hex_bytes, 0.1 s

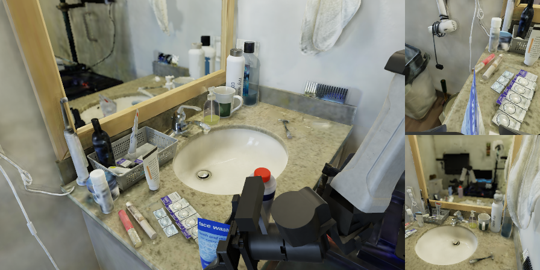R 18 447 319, -89 34 30, 31 -3 95, 74. Camera 495, 0 50 86, 100 1 0

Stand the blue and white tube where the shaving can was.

800800800800800800001
